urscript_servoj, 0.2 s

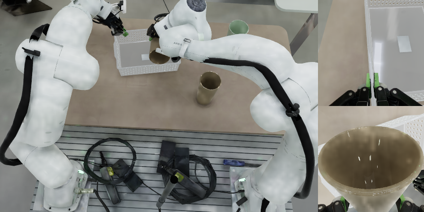R joints 50 14 -12 -110 17 147 -148, 541 43 145, 23 35 -91, 4 93 36, 75. L joints -39 30 38 -101 -61 114 108, 644 208 64, 2 -58 -82, -99 -14 7, 8. Camera -230 24 1123, 43 0 -90, 5 -100 2
servoj([0.8765, 0.2448, -0.2048, -1.9225, 0.2993, 2.5608, -2.5764]) # right
rq_move(25) # right
servoj([-0.6784, 0.5196, 0.6606, -1.7610, -1.0574, 1.9835, 1.8839]) # left
rq_move(231) # left

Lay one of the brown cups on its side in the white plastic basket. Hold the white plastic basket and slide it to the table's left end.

servoj([0.8406, 0.3703, -0.1214, -1.7683, 0.1021, 2.5557, -2.5267]) # right
rq_move(148) # right
rq_move(255) # left
